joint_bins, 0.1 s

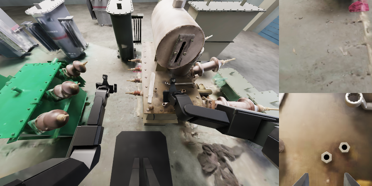R joints -30 38 77 -120 -41 -71 45, 485 -157 37, 66 6 -75, 8 -100 0, 32. L joints 5 -8 0 85 -1 1 -34, 601 278 -26, 83 12 -55, 3 -99 -16, 99. Torso joints 40. Base. Camera 219 26 497, 51 0 -86, 0 -100 1

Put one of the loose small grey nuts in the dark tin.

128 127 127 131 127 129 128 84 128 128 128 128 128 128 128 252 128 128 128 128
